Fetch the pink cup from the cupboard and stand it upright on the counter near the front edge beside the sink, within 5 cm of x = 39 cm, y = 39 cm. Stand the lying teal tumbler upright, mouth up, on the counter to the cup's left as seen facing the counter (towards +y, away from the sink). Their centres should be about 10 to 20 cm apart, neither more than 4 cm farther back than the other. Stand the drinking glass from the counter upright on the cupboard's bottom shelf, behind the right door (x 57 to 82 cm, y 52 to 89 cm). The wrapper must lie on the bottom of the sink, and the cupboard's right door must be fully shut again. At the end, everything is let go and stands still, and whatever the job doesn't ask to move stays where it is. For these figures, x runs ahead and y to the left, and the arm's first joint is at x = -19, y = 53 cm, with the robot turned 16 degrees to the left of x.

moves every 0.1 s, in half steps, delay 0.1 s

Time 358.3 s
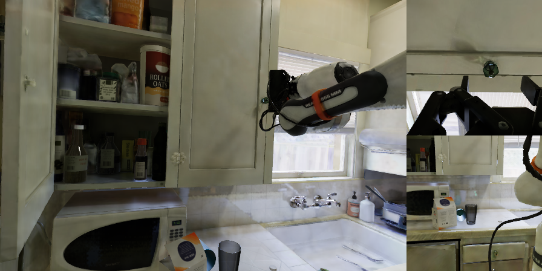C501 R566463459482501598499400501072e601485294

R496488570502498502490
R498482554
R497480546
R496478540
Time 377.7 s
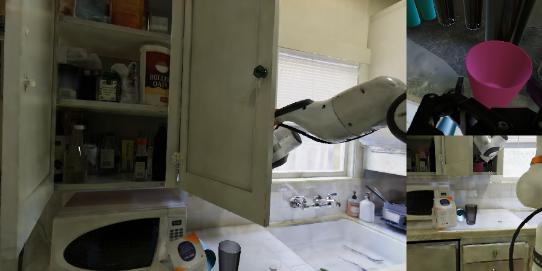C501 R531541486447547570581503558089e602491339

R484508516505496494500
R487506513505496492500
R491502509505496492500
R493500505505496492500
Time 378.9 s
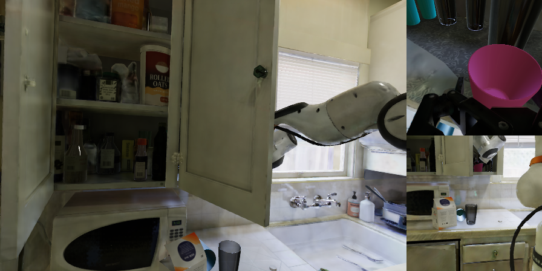C501 R529542488447547571580500560089e600493341

R502500502500500500460
R502500500500500500460
R500500500500500500460
R500500500500500500460
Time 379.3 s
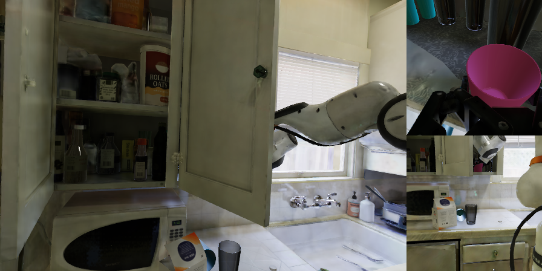C501 R529542489447547571580500560073e600493341

R498500500500500500460
R498500500500500500460
R500500500500500500460
hold
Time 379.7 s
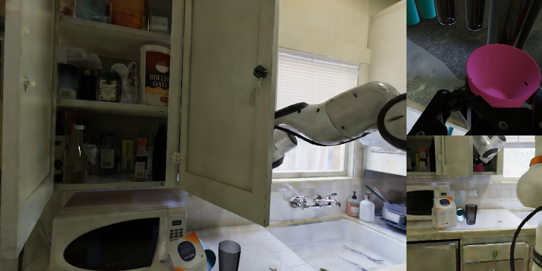C501 R529542489447547571580500560069e600493341

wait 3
R505484492
R509468487
R507470487
R506474485
R504484482
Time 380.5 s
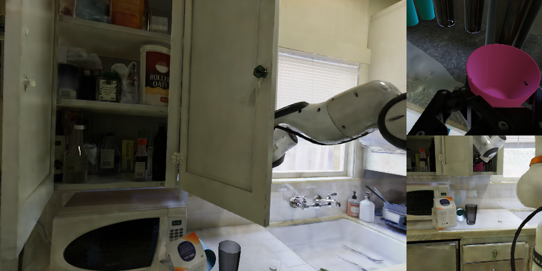C501 R530539489448547572580497560069e600493341

R502492482496500504490
R502494482496500504490
R502496484496500504490
R502496484496500504490
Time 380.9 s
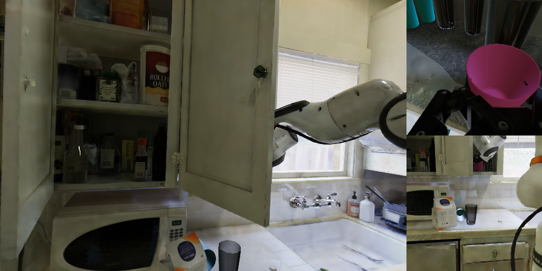C501 R530538489448546572580498560069e601492340

R502500484
R502502486
R503502490
R502502496
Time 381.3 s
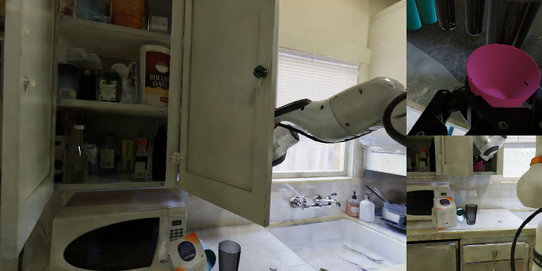C501 R530538487447546571580500560069e601492339

hold
hold
hold
hold
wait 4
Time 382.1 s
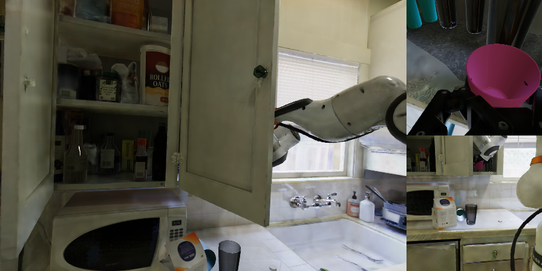C501 R531538487447547571580500560069e602491338

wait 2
R514498479
R531498455
R548496433
R558494414
R561494404
R563498398
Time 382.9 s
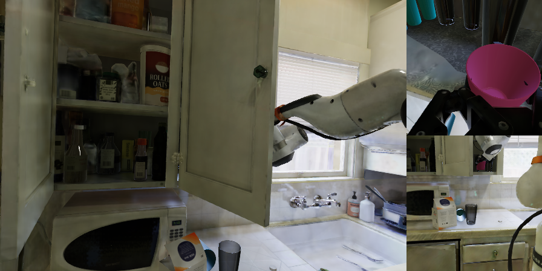C501 R537538481448547571581501559069e604488333

R567512403
R568524409
R571540423500496496490
R573550436500494496490
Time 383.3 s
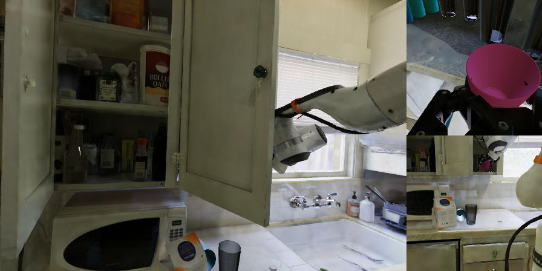C501 R546539470447547571581501559069e609485322

R571560454500494498490
R572566466
R567570477502496498490
R564572483504496498490
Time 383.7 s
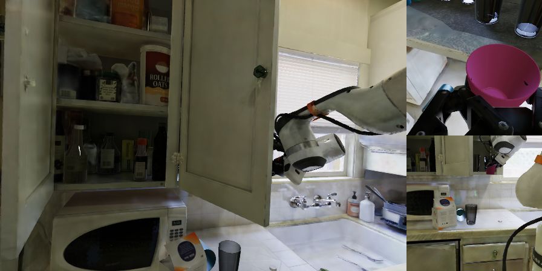C501 R556548464446548569580501561069e612483317

R560572486504494498490
R560570488504494498490
R561572491504496498490
R561574493
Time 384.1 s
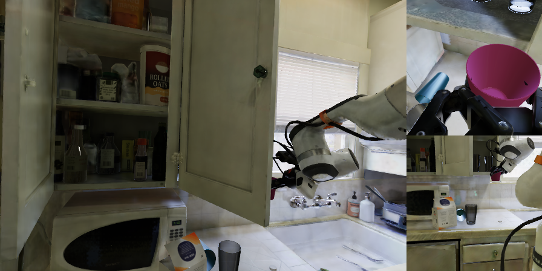C501 R565558463445548568578501562069e613483317

R559576494504496498490
R559578496
R561578499
R560578501502496498490
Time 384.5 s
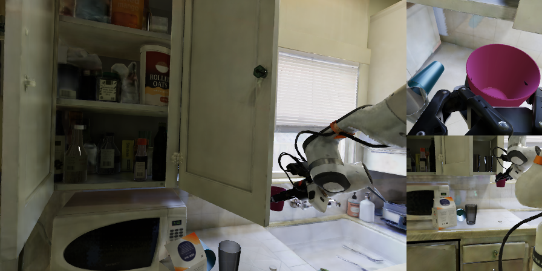C501 R574569461443548567577501564069e614484319

R560580501
R560580503
R560580503504498498490
R560580503
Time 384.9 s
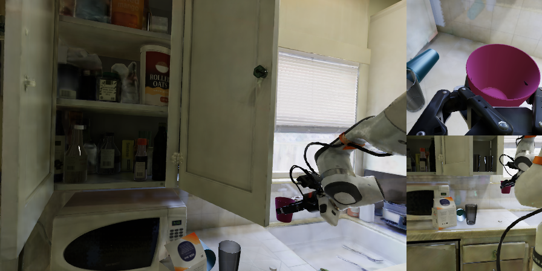C501 R583580461442548566575502566069e615485324

R560582503504498498490
R558582502
R556584502504498498490
R552586502
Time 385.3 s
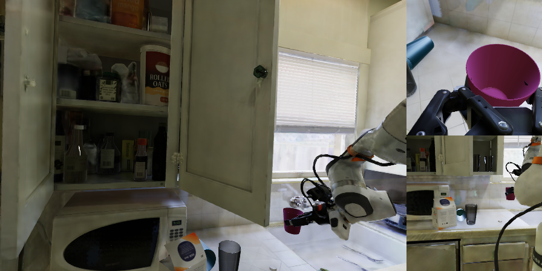C501 R592591460440548565574502567069e617486330

R550590503
R546594503
R540596504504500496490
R536598506504500496490
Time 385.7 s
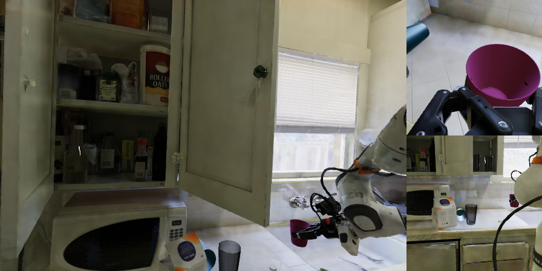C501 R598603459439548564573503568069e618489338

R531600509504500496490
R527596513506502497490e494544576
R520574516506502497490e491536561
R516568516505502494490
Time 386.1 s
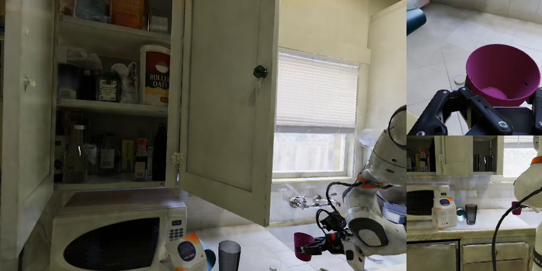C501 R602616457438547563573503568069e619493346

R512560517505502494490
R510552517505502494490
R510548515505502494490
R513540513505502494490
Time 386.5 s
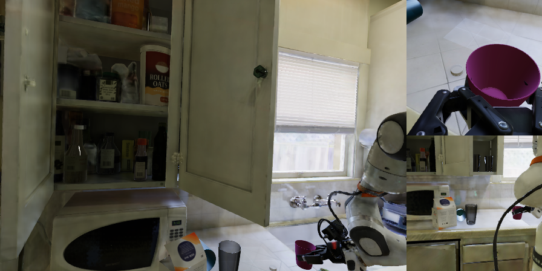C501 R603624457438547563573503569069e619497352

R511536513505502494490
R509532513505502494490
R509532513505504494490
R509532513505504494490
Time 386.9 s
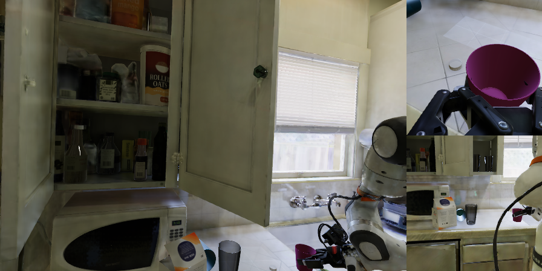C501 R604628457438547563572503569069e619499355

R509532513505502494490
R507530513505502494490
R509524513505502494490
R509518513505504494490
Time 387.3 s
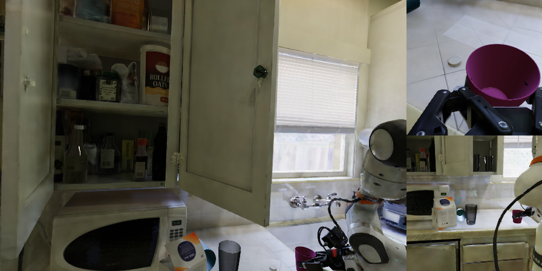C501 R604630457438547563573503569069e619501356

R509514511505504494490
R509512511505502494490
R507512511505502494490
R505512509
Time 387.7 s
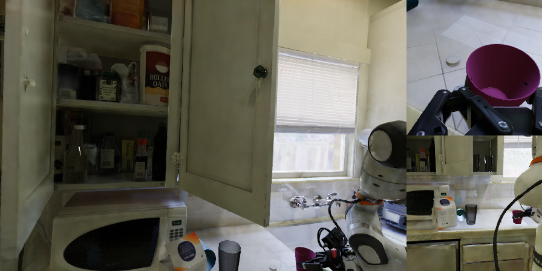C501 R604631458439547564573502568069e619501357

R503510506
R502506502
hold
hold
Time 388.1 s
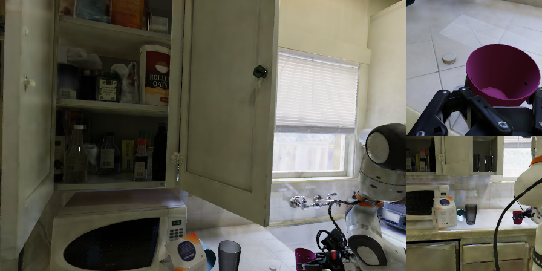C501 R605632459440547565573500568069e619502358

hold
hold
R500500498500500500520
R500500498500500500520
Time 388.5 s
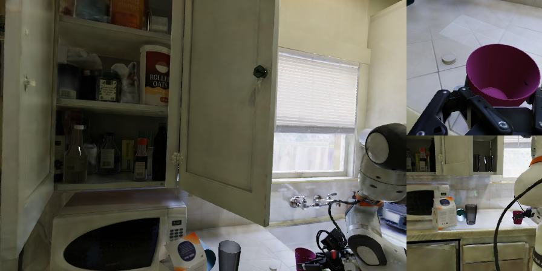C501 R605632459440547565573500568069e619502358

R500500498500500500520
R500500498500500500513
R500500498500500500505
hold
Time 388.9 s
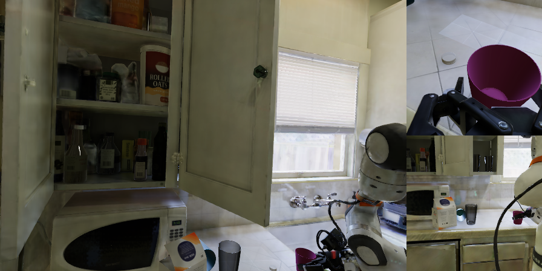C501 R605632459440547565573500568089e619502358

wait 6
R519466478
R539432456
R538402432500496502500
R527376414502490504500
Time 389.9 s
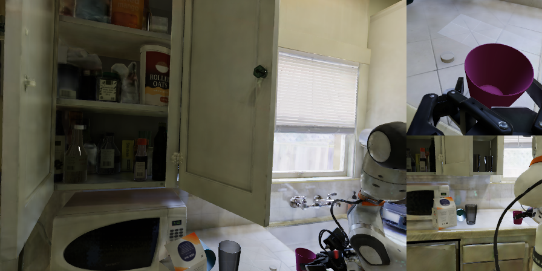C501 R608630457441548565573499568089e619500356

R481394419501484508500
R439420429501478512500
R408456442500476514500
R395482452498472514500
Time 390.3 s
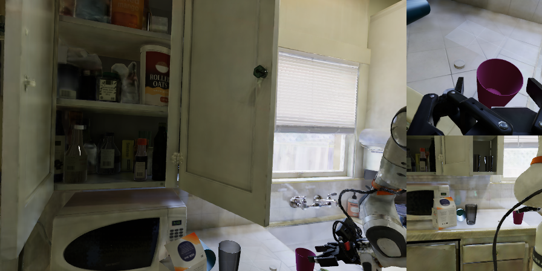C501 R607617449436545563569497572089e621493344

R390496460499472512500
R391500466499470510500
R395502468501470508500
R399504471501470508500
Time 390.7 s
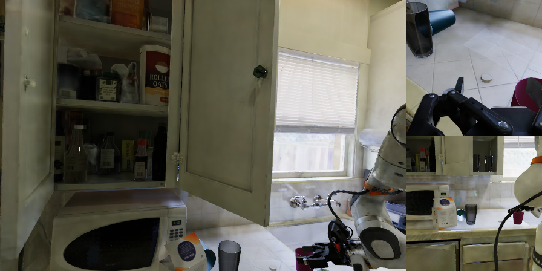C501 R592616444427540555560500580089e619492343

R401508471501470508500
R402508473503470508500
R402508477503470506500
R402508479503468506500
